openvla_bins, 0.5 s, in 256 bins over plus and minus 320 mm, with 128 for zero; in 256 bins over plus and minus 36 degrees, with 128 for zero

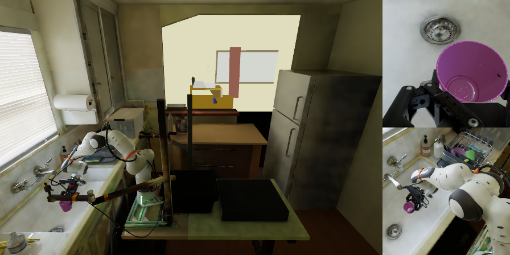R -971 600 1486, -9 85 -51, -99 -3 12, 72. Camera 1177, 0 -93 -37

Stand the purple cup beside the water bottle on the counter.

164 109 88 129 125 128 97
